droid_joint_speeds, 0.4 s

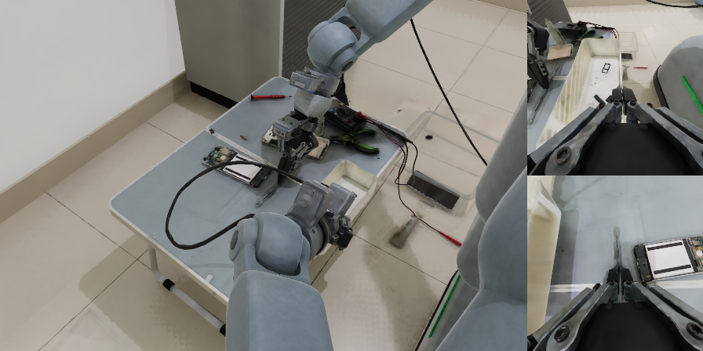R joints 29 51 -97 94 59 -15 -26, 438 -34 14, 2 53 -85, 100 -4 0, 4. L joints 46 -29 22 -118 -23 15 43, 259 6 55, -4 -80 -60, -100 5 0, 2. Camera 93 498 703, 41 -55 -73, -81 -59 0

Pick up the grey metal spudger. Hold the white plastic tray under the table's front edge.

[-0.04, 0.00, 0.03, -0.01, -0.02, -0.01, 0.00, 1.00, -0.10, -0.10, 0.00, 0.15, 0.01, 0.00, 0.10, 0.99]
